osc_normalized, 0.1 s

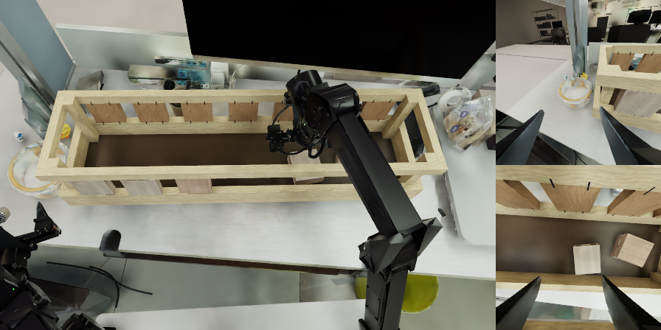R 423 -139 193, 28 3 -96, 12 -99 0, 87. L 238 461 186, 92 31 -25, 32 -95 -1, 86. Camera 0 -2 892, 46 -2 -89, 1 -100 3

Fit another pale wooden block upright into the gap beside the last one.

[0.015, -0.046, -0.056, -0.009, 0.064, 0.010, -1.00, 0.000, 0.000, 0.000, 0.000, 0.000, 0.000, -1.00]
